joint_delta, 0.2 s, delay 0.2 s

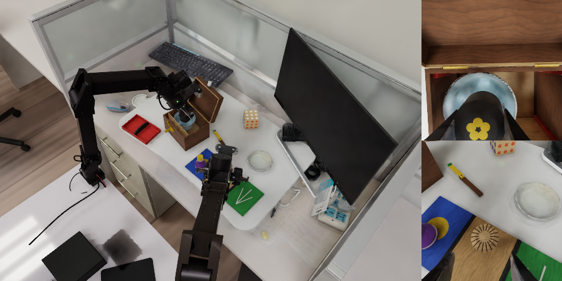R joints 35 75 44 -7 4 2, 321 -93 96, 66 39 -64, 51 -86 -1, 55. L joints -16 97 82 -50 -4 -9, 394 201 95, 36 -5 -93, -11 -99 1, 45. Camera -150 -491 1063, 43 43 -79, 71 -70 0

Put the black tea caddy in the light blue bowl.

R500500500500500500499 L501512454554501498489
